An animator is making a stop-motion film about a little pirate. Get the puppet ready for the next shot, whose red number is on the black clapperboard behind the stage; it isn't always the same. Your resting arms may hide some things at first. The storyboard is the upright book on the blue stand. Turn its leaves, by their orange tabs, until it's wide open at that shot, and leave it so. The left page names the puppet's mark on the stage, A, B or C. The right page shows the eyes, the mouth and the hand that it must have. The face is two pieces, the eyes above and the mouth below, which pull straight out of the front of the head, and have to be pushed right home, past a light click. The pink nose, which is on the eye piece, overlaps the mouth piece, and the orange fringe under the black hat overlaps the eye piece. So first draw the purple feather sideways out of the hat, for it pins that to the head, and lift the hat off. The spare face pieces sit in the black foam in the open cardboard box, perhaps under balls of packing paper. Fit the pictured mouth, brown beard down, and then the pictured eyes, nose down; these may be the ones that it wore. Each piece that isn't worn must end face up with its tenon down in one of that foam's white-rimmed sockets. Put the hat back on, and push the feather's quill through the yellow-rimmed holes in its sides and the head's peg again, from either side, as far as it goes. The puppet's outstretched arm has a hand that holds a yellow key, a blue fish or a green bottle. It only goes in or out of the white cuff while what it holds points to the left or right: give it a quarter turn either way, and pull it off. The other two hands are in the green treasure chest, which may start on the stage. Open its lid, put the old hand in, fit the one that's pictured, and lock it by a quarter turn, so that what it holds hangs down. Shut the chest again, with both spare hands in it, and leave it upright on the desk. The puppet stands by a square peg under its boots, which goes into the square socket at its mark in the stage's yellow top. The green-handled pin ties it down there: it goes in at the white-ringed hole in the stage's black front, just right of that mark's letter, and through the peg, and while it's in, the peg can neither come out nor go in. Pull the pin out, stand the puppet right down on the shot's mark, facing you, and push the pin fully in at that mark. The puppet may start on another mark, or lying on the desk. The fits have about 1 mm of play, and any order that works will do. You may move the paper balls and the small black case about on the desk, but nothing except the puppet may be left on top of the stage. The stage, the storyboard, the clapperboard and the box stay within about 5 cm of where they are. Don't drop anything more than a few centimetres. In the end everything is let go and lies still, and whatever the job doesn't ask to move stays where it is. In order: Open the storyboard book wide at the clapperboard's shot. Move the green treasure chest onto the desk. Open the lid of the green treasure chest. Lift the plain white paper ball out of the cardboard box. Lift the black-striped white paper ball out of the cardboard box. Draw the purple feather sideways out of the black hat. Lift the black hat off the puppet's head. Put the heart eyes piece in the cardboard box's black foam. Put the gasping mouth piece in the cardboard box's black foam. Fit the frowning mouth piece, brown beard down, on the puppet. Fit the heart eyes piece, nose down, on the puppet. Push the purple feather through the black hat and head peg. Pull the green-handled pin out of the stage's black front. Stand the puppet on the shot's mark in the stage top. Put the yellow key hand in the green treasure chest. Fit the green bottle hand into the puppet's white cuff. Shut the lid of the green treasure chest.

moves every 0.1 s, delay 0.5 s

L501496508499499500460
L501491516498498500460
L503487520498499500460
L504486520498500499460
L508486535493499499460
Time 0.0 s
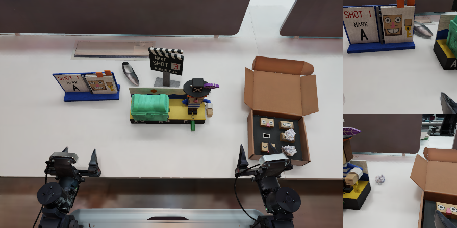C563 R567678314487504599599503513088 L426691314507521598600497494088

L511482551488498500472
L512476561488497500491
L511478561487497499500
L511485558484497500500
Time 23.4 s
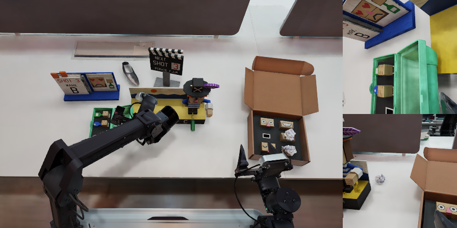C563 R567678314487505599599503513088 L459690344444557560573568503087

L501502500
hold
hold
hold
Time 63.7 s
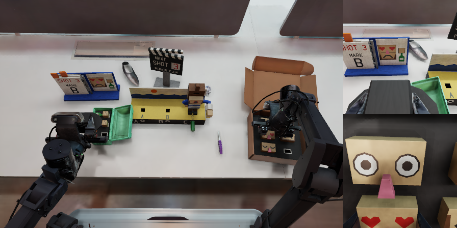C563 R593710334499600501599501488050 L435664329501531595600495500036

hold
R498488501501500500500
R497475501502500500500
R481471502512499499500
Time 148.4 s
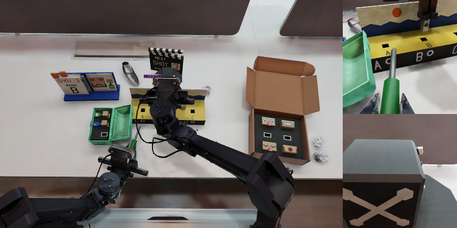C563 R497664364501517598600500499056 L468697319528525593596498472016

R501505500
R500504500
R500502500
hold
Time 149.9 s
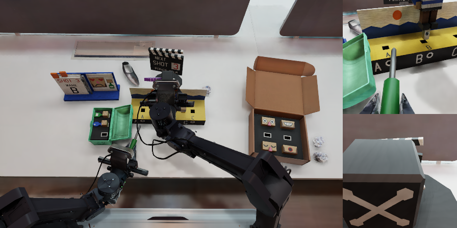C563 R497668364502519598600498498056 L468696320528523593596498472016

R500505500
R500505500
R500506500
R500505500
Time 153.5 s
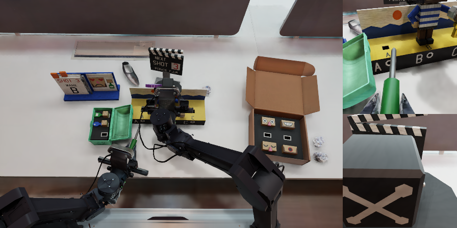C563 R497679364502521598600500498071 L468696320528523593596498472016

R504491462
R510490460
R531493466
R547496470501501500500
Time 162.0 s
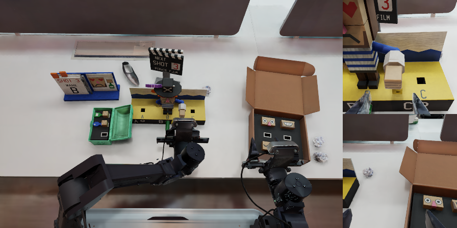C563 R572672316496521598600503504071 L511690340502526597600499498036

hold
L501500507502501498500
L502501513503501497500
L501503516503501498500
L499505516
L499505515502501501500
L498506515
L499505509
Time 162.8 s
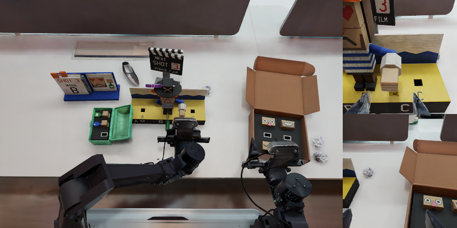C563 R572672316496521598600503504071 L512689342503524597600497497036

L500502504
L501499501501500500495
L501500500501500500495
L500500500500500500494
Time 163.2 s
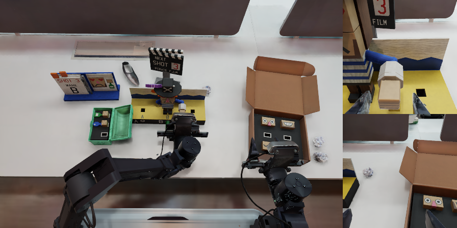C563 R572672316496521598600502504071 L511692348504522598600497497036

L500500500500500500494
L500501500500500500494
L500500499500500500494
L500500500500500500494
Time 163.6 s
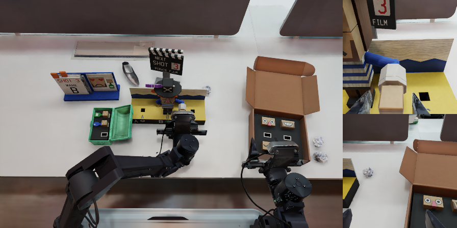C563 R572672316496521598600502504071 L511692349504521598600497497035

L500500500500500500494
L500500500500500500494
L499500500500499500494
L499500500500499500494
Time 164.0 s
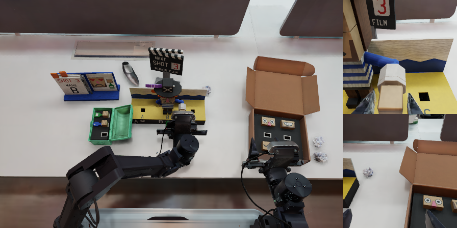C563 R572672316496521598600502504071 L511693349504521598600498497026

L499500500500499500495
L499500500500500500495
L497501500499498518507
L494502500498496535500
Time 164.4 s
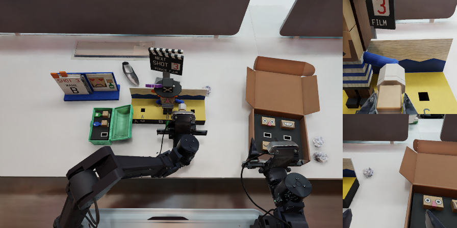C563 R572672316496521598600502504071 L511693349504521598600498496020

L494500500499496547500
L495498500499497551500
L497498500499498554500
L499499500499499555500
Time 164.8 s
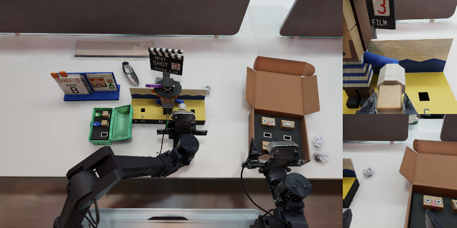C563 R572672316496521598600502504071 L511692349503521598600500497020

L499499500500500545500
L499499501501500534500
L499499501501500529500
L499499500501500528500
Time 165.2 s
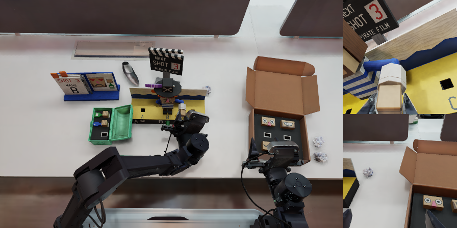C563 R572672316496521598600502504071 L510692349489521597585553499020

L499499500501500526500
L499499500501500524500
L499499500501500523500
L499498500501500523500
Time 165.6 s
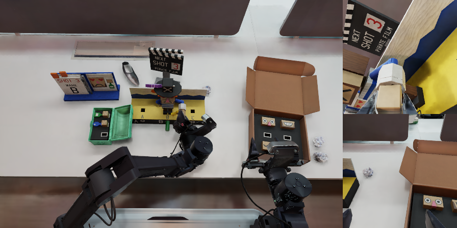C563 R572672316496521598600502504071 L510692350480513597551586499020

L499498500500500515500
L499499500500500507500
L499499497
L498499494
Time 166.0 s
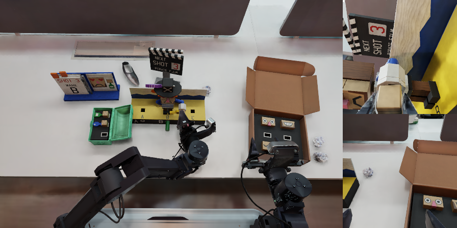C563 R572672316496521598600502504071 L509692350477504597517599500020

L499500492
L499500491
L499499494
L500499497
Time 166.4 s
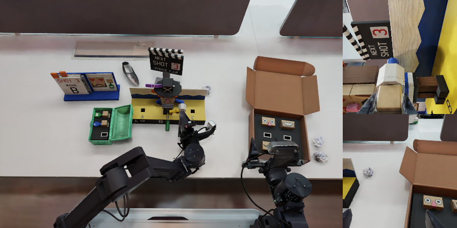C563 R572672316496521598600502504071 L509691349476500597501600500020

hold
hold
L499500490498500501504
L498501481497500502500
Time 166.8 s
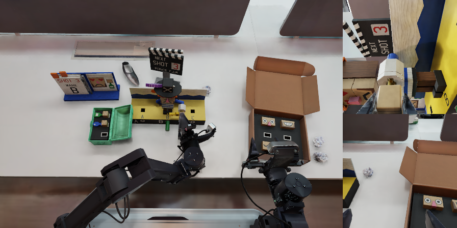C563 R572672316496521598600502504071 L509691347476500597501600500020

L496500483495500501500
L494495491494501499500
L491493496494501498500
L490496496493501498500
L491499495492501499500
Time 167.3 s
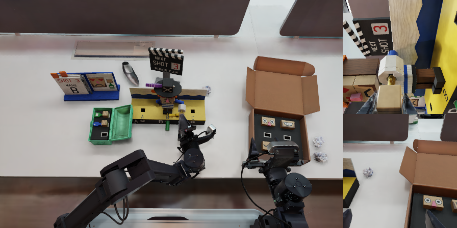C563 R572672316496521598600502504071 L508692344475501597499600499020

L491499495492502499500
L484497497488501498500
L478494498485501497500
L471491499484499498500
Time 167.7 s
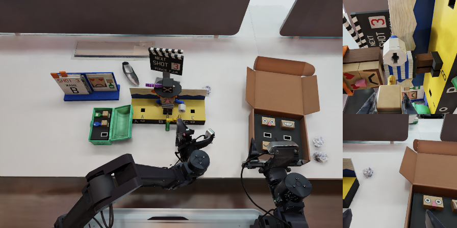C563 R572672316496521598600502504071 L506689340475507597499600493020

L470491499485498498500
L461492497478499499500
L452493496471500499500
L446495495467500500500
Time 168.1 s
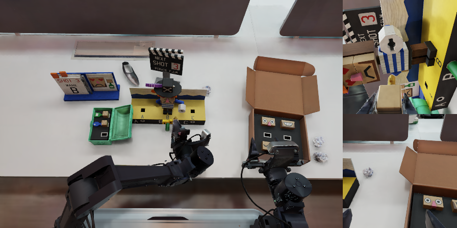C563 R572672316496521598600502504071 L502688338478521595498598479020

L446498494466500501500
L447503492466501501500
L447504490466502501500
L448506490465503501500
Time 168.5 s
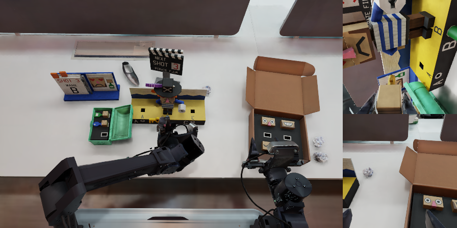C563 R572672316496521598600502504071 L489684337477543587501590456020

L448507490465503501500
L448510489465503501500
L449515488464504501500
L459520488469504500500
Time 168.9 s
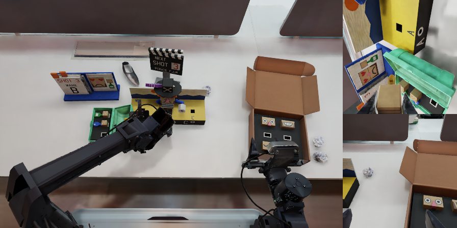C563 R572672316496521598600502504071 L468682336476575562504564424020

L468523489475503500500
L484526491485503499500
L495528493492502499500
L500518496496501499500
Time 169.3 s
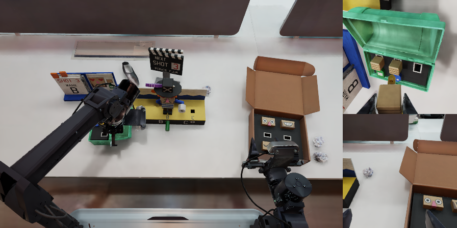C563 R572672316496521598600502504071 L450683335477592531504533406020

L502507498
L502502497
L501501496
L501501497
